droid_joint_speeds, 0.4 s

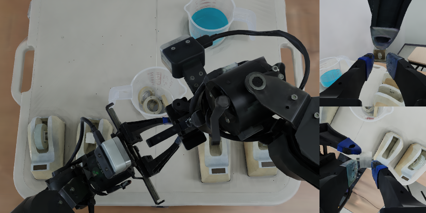R joints 56 30 -67 95 63 -27 -79, 298 -41 193, 15 21 -97, 49 -87 -11, 18. L joints -20 -17 55 44 -8 -20 -62, 294 -28 175, 45 -87 21, -87 -48 -8, 17. Camera 157 -10 733, 29 3 -96, 0 -100 -3

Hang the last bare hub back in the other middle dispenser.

[0.00, 0.00, 0.00, 0.00, 0.00, 0.00, 0.00, 1.00, 0.00, 0.00, 0.00, 0.00, 0.00, 0.00, -0.01, 0.68]
